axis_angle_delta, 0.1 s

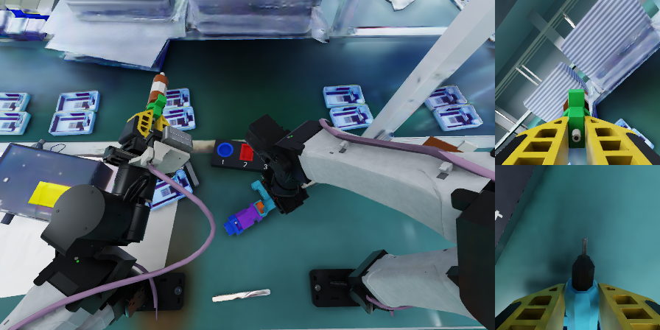R 191 -76 30, -1 2 -100, -86 -51 -1, 26. L 261 150 250, 99 -13 9, -3 -71 -71, 12. Camera 22 2 590, 41 -1 -91, -2 -100 0

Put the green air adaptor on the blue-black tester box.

right position: 0.1 -0.2 -0.2; rotation: -0.87 -0.48 -0.03 0.8; gripper: 0.7
left position: 0.0 0.0 0.0; gripper: 0.0
